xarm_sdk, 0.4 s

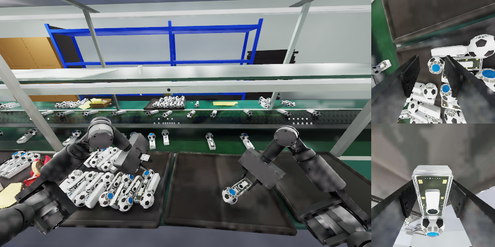R 500 -287 90, -5 33 -94, -85 -51 -13, 42. L 562 194 161, 25 -29 -92, -92 24 -32, 36. Base. Camera 138 -2 637, 87 0 -49, -1 -100 -2
right.set_servo_cartesian([500.0, -286.8, 89.9, -171.9, 17.5, -56.5])
right.set_gripper_position(414)
left.set_servo_cartesian([562.1, 194.5, 160.8, -160.7, -11.8, -108.5])
left.set_gripper_position(354)
base.move(0.0, 0.0, 0.0)

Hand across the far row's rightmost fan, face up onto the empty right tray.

right.set_servo_cartesian([507.1, -351.0, 56.5, -179.7, 17.0, -65.2])
right.set_gripper_position(0)
left.set_servo_cartesian([603.4, 238.9, 145.5, -165.4, -16.6, -76.3])
left.set_gripper_position(349)
base.move(-0.1, 0.2, 0.0)
